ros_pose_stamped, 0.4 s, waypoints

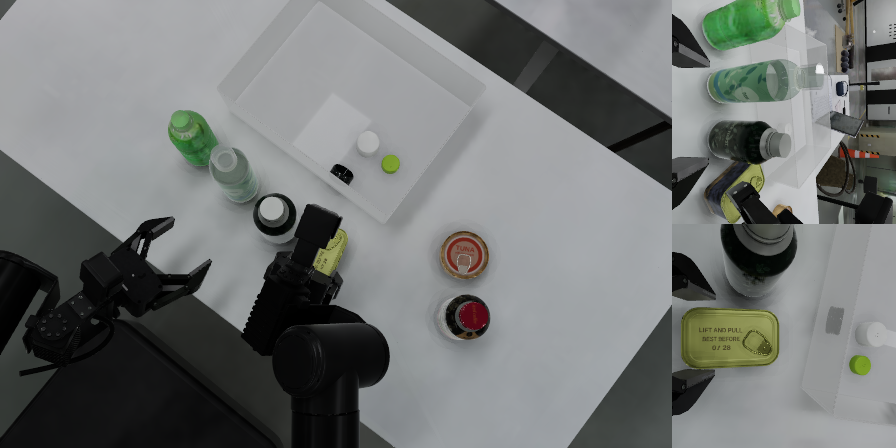R 467 -114 69, 36 9 -93, 23 -97 0, 62. L 388 45 111, 89 -17 -42, -19 -98 0, 77. Camera 409 -205 1027, 14 11 -98, 61 -80 0
right_pose: {position: {x: 0.4668, y: -0.1139, z: 0.0691}, orientation: {x: -0.975, y: -0.113, z: -0.190, w: 0.022}}
right_gripper: {position: 0.0622}
left_pose: {position: {x: 0.3882, y: 0.0454, z: 0.1109}, orientation: {x: 0.840, y: -0.079, z: 0.535, w: 0.050}}
left_gripper: {position: 0.0770}

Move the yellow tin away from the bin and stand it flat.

right_pose: {position: {x: 0.4819, y: -0.1109, z: 0.0283}, orientation: {x: -0.975, y: -0.113, z: -0.190, w: 0.021}}
right_gripper: {position: 0.0889}
left_pose: {position: {x: 0.3880, y: 0.0453, z: 0.1108}, orientation: {x: 0.840, y: -0.079, z: 0.535, w: 0.050}}
left_gripper: {position: 0.0782}
